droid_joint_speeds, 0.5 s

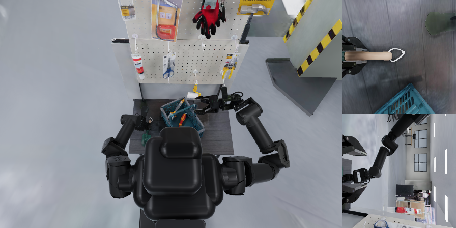R joints -20 -56 13 -119 -54 28 61, 394 -114 495, -1 98 -17, 100 1 0, 59. L joints -31 20 -37 -60 51 60 9, 482 181 20, 25 -19 -95, -20 -97 14, 18. Camera -164 39 1457, 47 -2 -88, -2 -100 1

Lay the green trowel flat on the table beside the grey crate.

[0.00, 0.00, 0.00, 0.00, 0.00, 0.00, 0.00, 0.44, -0.02, -0.01, -0.01, 0.03, -0.01, -0.03, -0.03, 0.97]
